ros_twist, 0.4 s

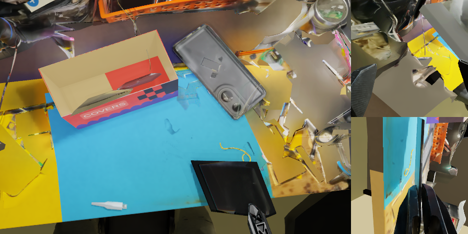R 120 -192 53, 91 24 -35, 34 10 94, 3. L 160 354 254, 70 -40 -59, -47 -88 4, 82. Camera 134 6 846, 17 -9 -98, 0 -100 9

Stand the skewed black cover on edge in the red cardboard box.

right_twist: {linear: {x: 0.000, y: 0.000, z: -0.001}, angular: {x: 0.00, y: 0.00, z: 0.00}}
right_gripper: {position: 0.000}
left_twist: {linear: {x: 0.000, y: 0.000, z: 0.000}, angular: {x: 0.00, y: 0.00, z: 0.00}}
left_gripper: {position: 0.082}
